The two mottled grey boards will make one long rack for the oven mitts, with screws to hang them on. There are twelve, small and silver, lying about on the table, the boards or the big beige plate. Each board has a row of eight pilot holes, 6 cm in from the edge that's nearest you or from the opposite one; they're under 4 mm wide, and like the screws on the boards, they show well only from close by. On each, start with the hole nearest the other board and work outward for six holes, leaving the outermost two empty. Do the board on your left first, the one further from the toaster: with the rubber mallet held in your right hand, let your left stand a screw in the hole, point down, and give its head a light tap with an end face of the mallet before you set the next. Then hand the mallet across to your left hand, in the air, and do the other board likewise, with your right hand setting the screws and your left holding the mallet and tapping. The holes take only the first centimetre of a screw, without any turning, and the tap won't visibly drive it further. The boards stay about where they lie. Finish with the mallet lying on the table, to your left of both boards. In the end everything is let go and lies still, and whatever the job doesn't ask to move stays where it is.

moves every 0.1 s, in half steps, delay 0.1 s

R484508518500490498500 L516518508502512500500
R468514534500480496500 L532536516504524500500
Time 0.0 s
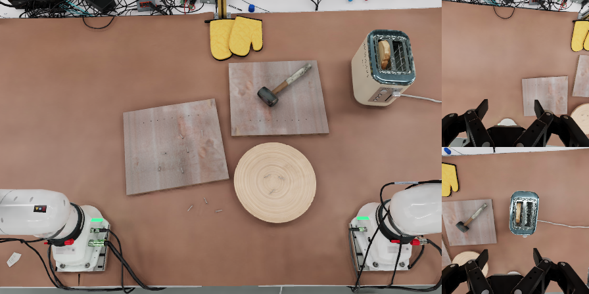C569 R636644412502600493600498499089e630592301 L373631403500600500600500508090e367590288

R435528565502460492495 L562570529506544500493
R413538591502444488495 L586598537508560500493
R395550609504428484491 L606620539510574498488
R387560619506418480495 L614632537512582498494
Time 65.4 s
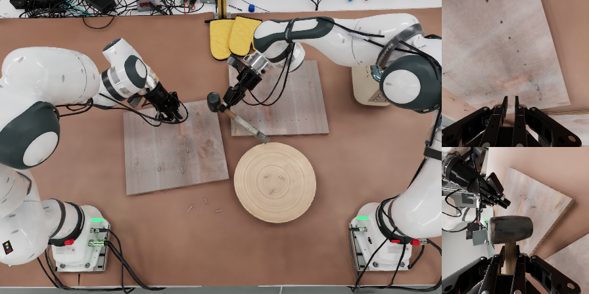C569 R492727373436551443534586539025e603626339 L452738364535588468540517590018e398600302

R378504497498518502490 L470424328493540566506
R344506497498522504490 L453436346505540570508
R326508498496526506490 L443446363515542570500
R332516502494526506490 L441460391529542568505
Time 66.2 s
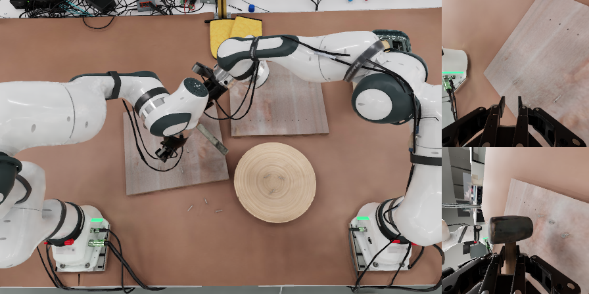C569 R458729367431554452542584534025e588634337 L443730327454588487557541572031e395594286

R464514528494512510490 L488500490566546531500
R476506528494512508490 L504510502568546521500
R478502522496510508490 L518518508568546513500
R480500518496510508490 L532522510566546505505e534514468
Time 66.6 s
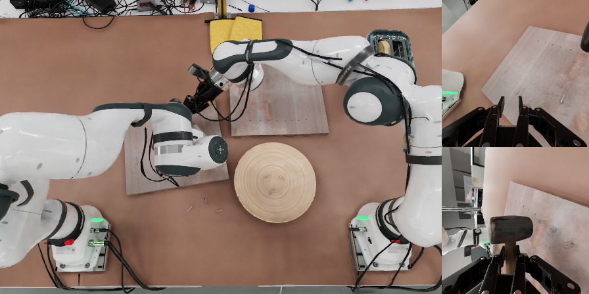C569 R456731369430553453542585533025e586638338 L442732323442577525568530567031e399596280

R482502516496508508490 L546528510562546497505e540518468
R484504512496506506490 L552528506554542490506
R490504510496504506490 L556528507546538486500
R494504506 L552526508538534484500
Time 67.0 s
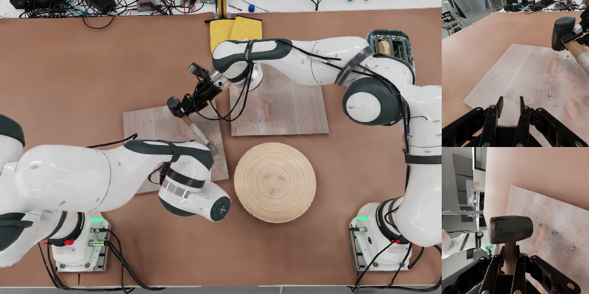C569 R454731370427551454541586530025e586639338 L447738322449565557582515556037e407599274

R498500504 L552524506534530482500
L544526506526524484500
R502496498 L538530506520518484500
R502496496 L532530508514512486500
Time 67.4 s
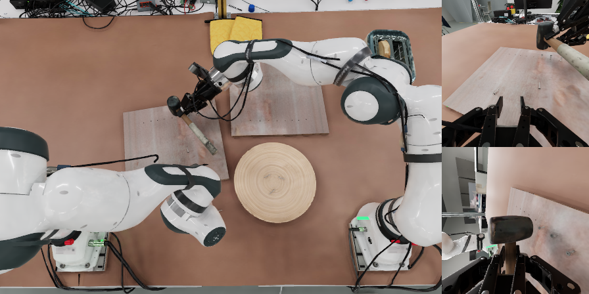C569 R453732371426549455540587528025e586641339 L450744321458558570588508547038e414603270

R502498496 L530528512510508486500
R502498496 L532520514508506486500
R504500496 L532512514506506486500e508510480
R504500496 L532500512506506486500e500502482
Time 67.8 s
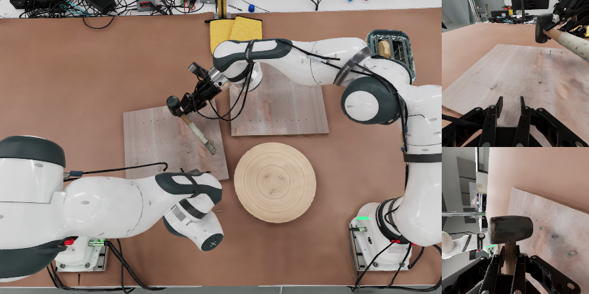C569 R453731371426549455540587529025e586641339 L450750321459557571589507546038e418607268

R504500496 L532492512506506486500
R504500496 L528492508504506486500
R504500496 L526492508504504488500
R504500496 L526492508504504488500
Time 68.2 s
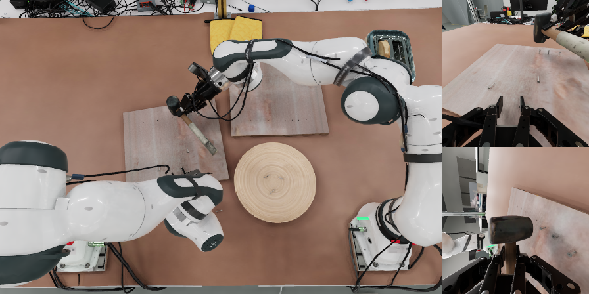C569 R453731371426549455540587529025e586641339 L451750322460556572589506545038e418607267

R504500496 L526492508504504488500
R504500496 L524492508504504488500
R504500496 L516490506504504492500
R504498498 L508490504
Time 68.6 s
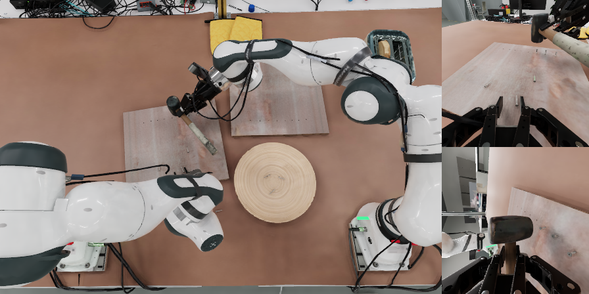C569 R453731371426549454540587529025e586641339 L454750322463557573590501544038e418607266

L502492502
L500494500
L498494500
L496494500
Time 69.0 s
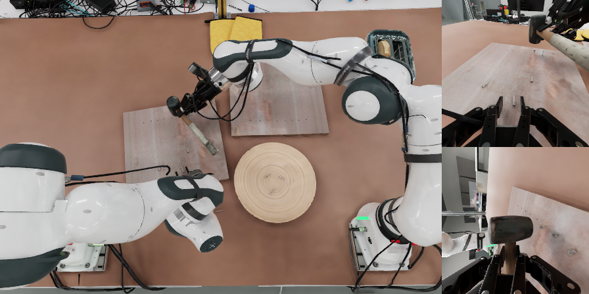C569 R454731370426549454540587529025e586640339 L455749323464557574590500543038e418607266

L496494500
L496494500
L496496500
L496496500
L496496500
L496496500
L496496500
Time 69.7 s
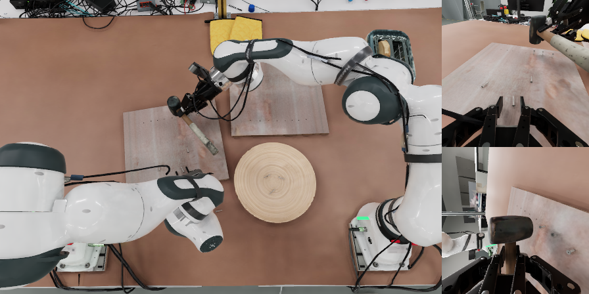C569 R454731371426550455540587529025e586640339 L455749323465557574590500543038e418607266

L494498500
L494498500
L494500500
L496500500
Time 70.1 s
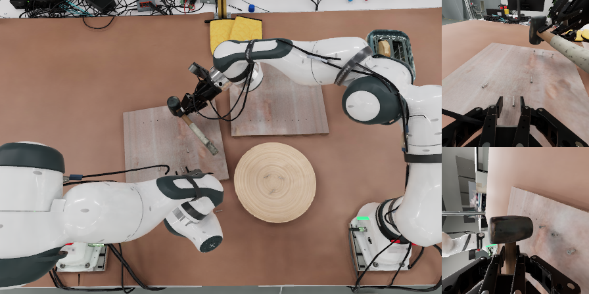C569 R454731371426550455540587529025e586640339 L454749323465557574590500543038e418607266

hold
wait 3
L502502502500496500500
L504504506500492500500
L508506508498488500492
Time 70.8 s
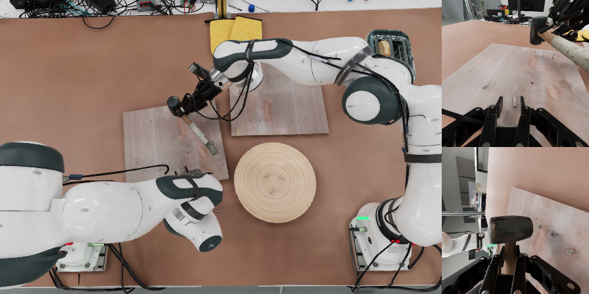C569 R454731371426550455540587529025e586640339 L454749323464557574590500544038e418607267

L512510508498484500492
L512510502498486500493e520518488
L510512496498488502500e520518484
L510514492498492502500
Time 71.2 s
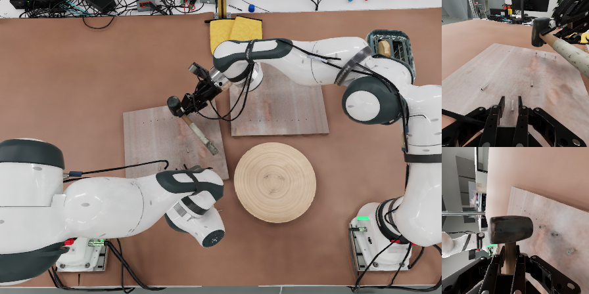C569 R454731371426550454540587529025e586640339 L454748325461558572588499548030e418607267

L510514490
L510516490
L510516490
L510516494
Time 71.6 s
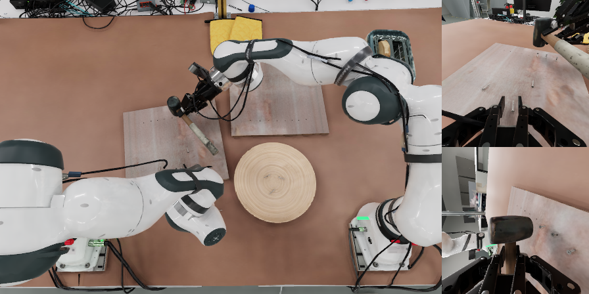C569 R454731371426550454540587529025e586640339 L454748324460558571587499549030e418607267

L510516498
L506514500
L502510502
L500504502
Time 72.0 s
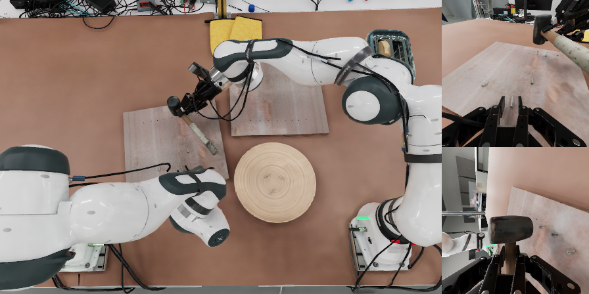C569 R454731371426550454540587529025e586640339 L455750324459557571587500550030e420609265

hold
L500496498
L498494498
L498494498
L498496498
L498496498
L498494498
L498494498
L496494498
L496496498
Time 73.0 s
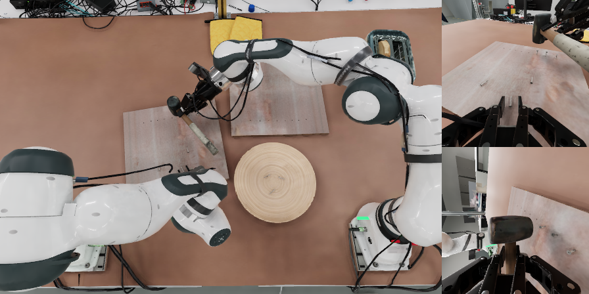C569 R454731371426550454540587529025e586640339 L456750324459557571587500550030e421609265

L494498496500500500489
L492502496500500502489
L492508496500500502489
L492512496
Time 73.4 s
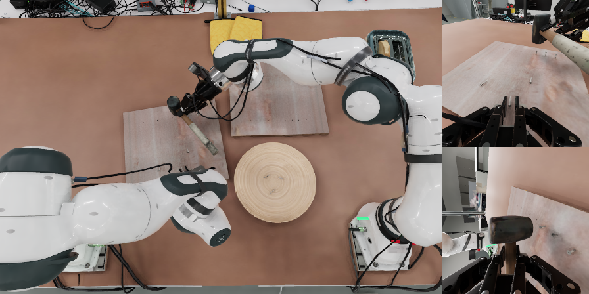C569 R454731371426550454540587529025e586640339 L456750324459558571587500550019e420609265

L492514496e506510480
L494516496e508512476
L494516498
L496514500
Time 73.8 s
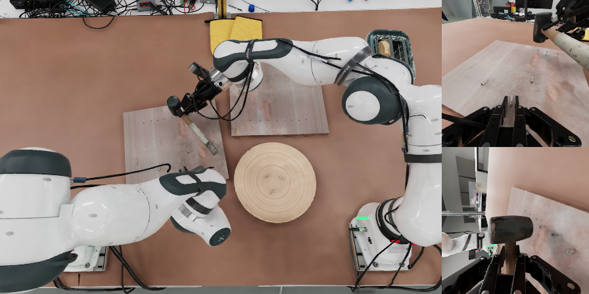C569 R454731371426550454540587529025e586640339 L456750323459559570586500550018e420609264

L496514502
L496516502
L496516504
L498514504
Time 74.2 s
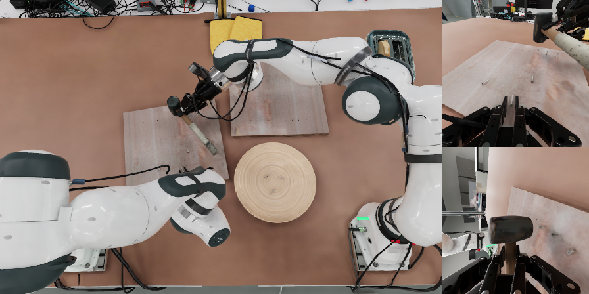C569 R454731371426550454540587529025e586640339 L455751323459559570587501550018e420609263

L500512502
L502508502
L504504500
L504504500
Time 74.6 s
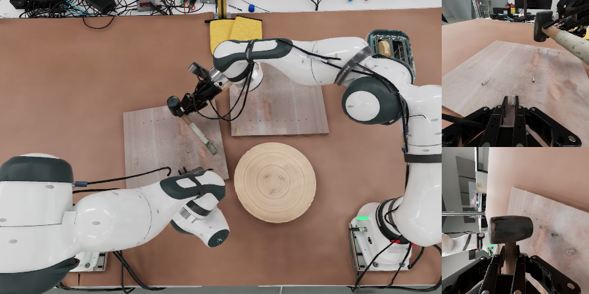C569 R454731371426550454540587529025e586640339 L455751323459558571587501549018e421610262

L504504500
L504504500
L504504500
L504504500
L504504500
L504504500
L504504500
R500542498 L504504500500500498482
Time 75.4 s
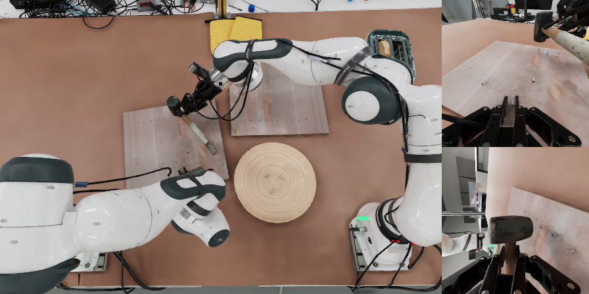C569 R454731371426550454540587529025e586641339 L455751323459557571587501550018e421610262

R498584498 L504504500500500498482
R498582500 L504504500500500498484
R496566504 L500504500500500500494
R494500508506500504490 L500488500500500500494e490494486
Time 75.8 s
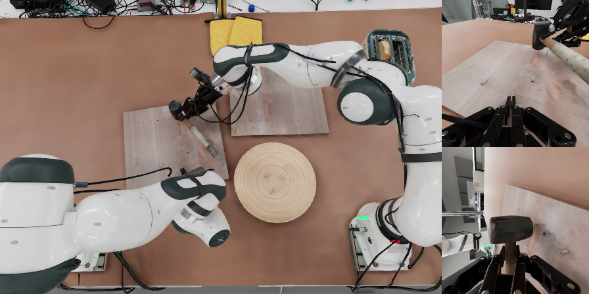C569 R454740369426549453541587527025e585644340 L455752323459557571587501550006e421610262

R498446510508500502490 L500472500500500500494e480486488
R524440506508500500490 L500456500
R546440502 L500442500
R586446495 L500440504494498500494
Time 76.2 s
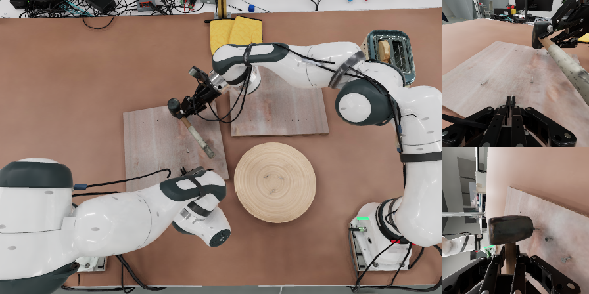C569 R453734372425548455539587529025e586643340 L456750324459557571587499550006e420610260

R620456489 L498436510490494498494
R646464485 L500432524480486492494
R660470481 L500430538472480486494
R646476475 L502428550464474480494
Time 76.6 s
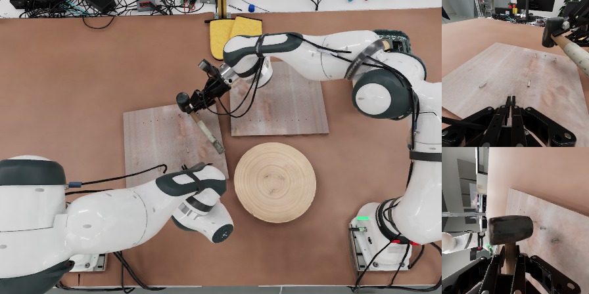C569 R467730374425549455540587528025e594634340 L457746327457560567584499554006e418607263

R626482471 L505432560458470474494
R586486469 L505434564456468468494
R552490468 L505434566456468466494
R528492470 L505436566456468462494
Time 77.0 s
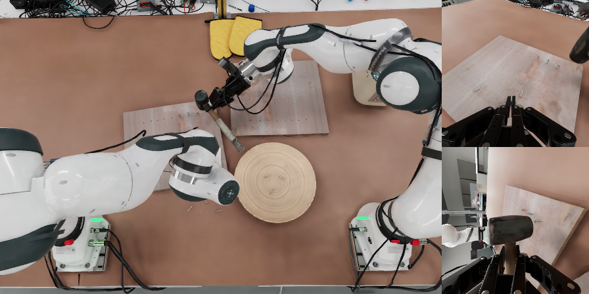C569 R480729374425549455541587527025e601627340 L460740337457577547573499568006e412602273

R518492472 L505438564458468460494
R516492478 L503440566458468456494
R518492482 L499440568460468452494
R518492486 L495442572462466446494
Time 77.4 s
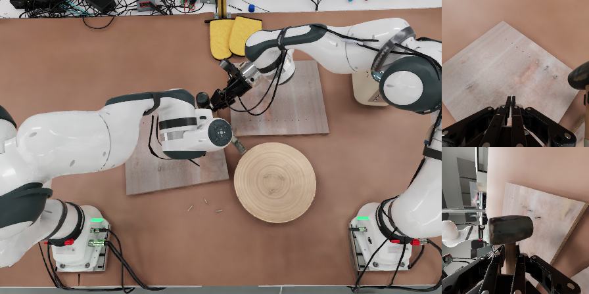C569 R481728372426549454540587528025e602625339 L462734349468592523558500581006e404598283

R516494490 L491444574465466444494
R510498496 L483448576467466440494
R504500498 L475452574469468436494
L463462570473470436494
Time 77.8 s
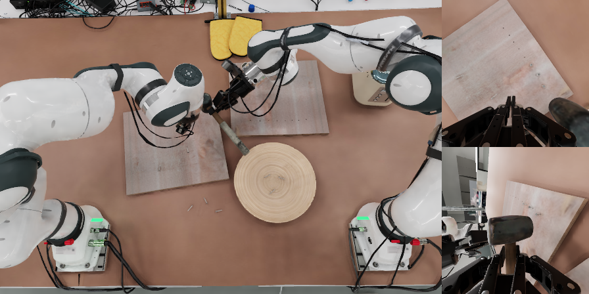C569 R483727370426550455540587530025e604623338 L461730364493600503540499592006e398597290

R496504502 L453470564475474434494
R494504502 L442482549479480438494
R494502504 L436490537483484442494
R494502504 L434498523488490452494
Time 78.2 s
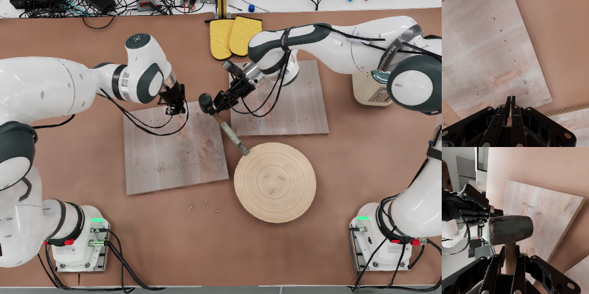C569 R483727370426550455540586530025e604622337 L453730377524597493525500597006e394596296

R494502504 L438504513490496458494
R494502504 L446510502492502466494
R494502504 L454516494492504472494
R494502504 L466524490494506478494
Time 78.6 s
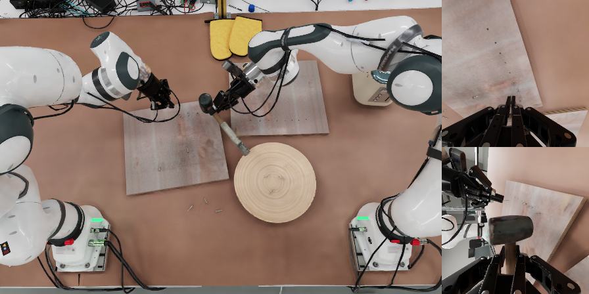C569 R483727370426550455540586530025e604622337 L443733382541591492520499598006e392597301

R494502504 L478532486494508484494
R494502504 L490538482496508488494
R496502504 L500542482496508490494
R496502502 L508538484498508492494
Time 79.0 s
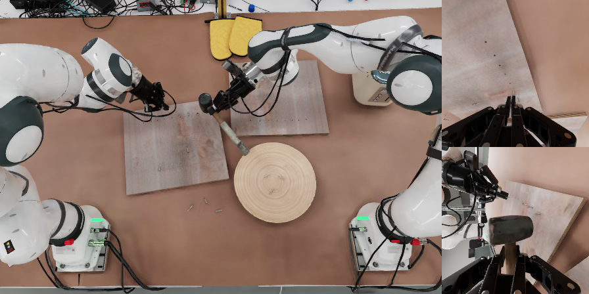C569 R483727371426550455540587530025e604623338 L439740382545589491520500598006e394599304

L512532486498506492494
L512520492498506492494
L512510496498506492494
L512498496500506492494
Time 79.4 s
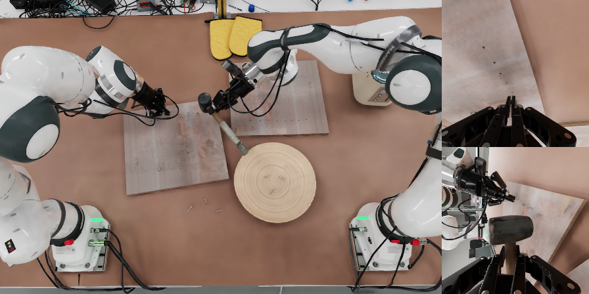C569 R482727371426549455540587530025e604623338 L438747381545589490521501598006e398602307

L514488496500506492494
L514484494500506490494
L514480492500506490494
L514482492500506490494
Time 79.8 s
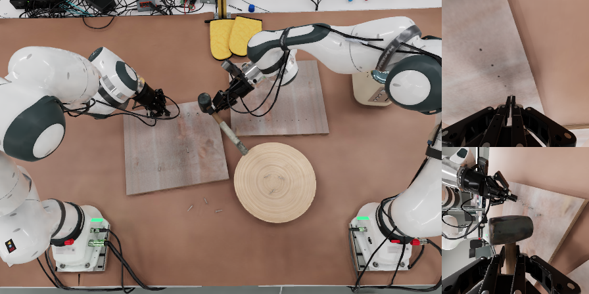C569 R482727371426549455540587530025e603623338 L438748381545589490521500598006e399603308

L512482492498506492494
L512482492498504492494
L508482494500504494494
L504484494
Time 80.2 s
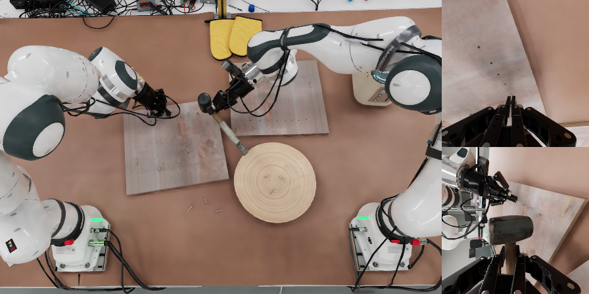C569 R482727371426549455540587530025e603623338 L440748381546588489523500597006e399603308

L504486494
L502488494
L500492492
L496496492
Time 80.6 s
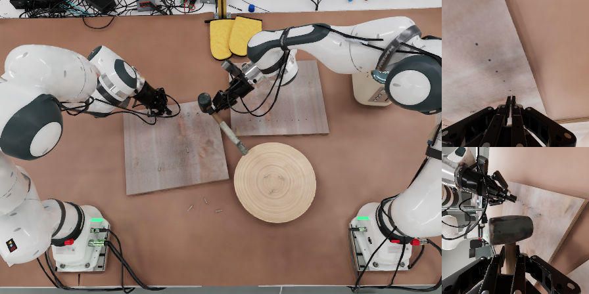C569 R482727371426549455540587530025e603623338 L441746382548587489524499597006e398603308

L494500490
L494502492
L494502494
L496502496
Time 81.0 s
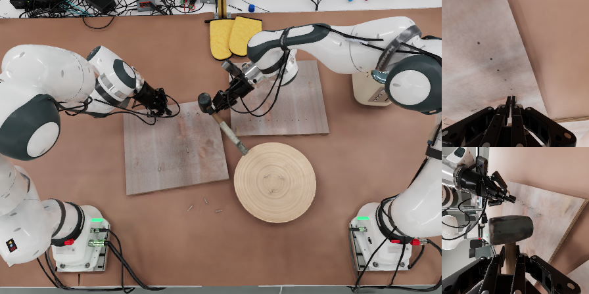C569 R482727371426549455540587530025e603623338 L440746380548587489523500597006e397602308

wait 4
L498504500
L496508498
L496512498
L498514498
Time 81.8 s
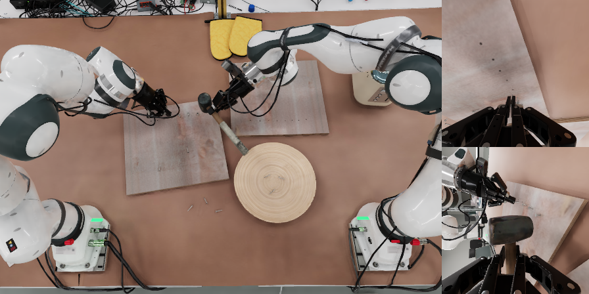C569 R482728371426549455540587530025e603623338 L440746380548587488524500597006e397602308

L498514500
L500512504
L500512506
L500512506
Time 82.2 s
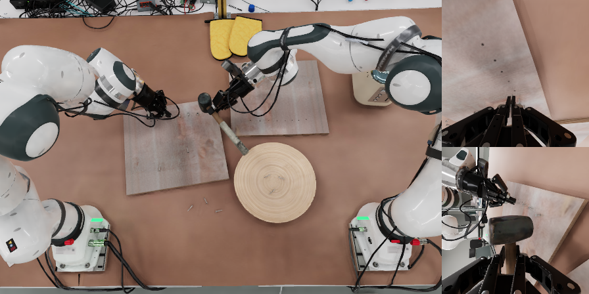C569 R482727371426549455540587530025e603623338 L440747379548587488524500597006e397602308

L500512506
L500512506
L500512506
L500512506
L500512506
L500512504
